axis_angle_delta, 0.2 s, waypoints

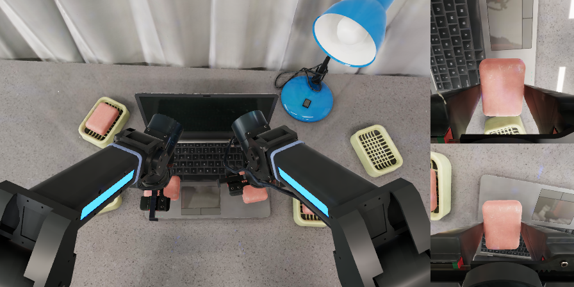R 339 -106 88, 0 2 -100, -16 99 2, 55. L 339 99 84, 1 -1 -100, -100 7 -1, 55. Camera 152 -3 844, 36 -2 -93, -2 -100 2

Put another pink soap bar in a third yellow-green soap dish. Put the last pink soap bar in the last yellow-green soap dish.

right position: -0.3 -13.0 1.0; rotation: -0.62 0.25 -0.74 1.4; gripper: 1.5
left position: 0.0 11.8 1.0; rotation: 0.00 0.07 1.00 12.9; gripper: 1.5
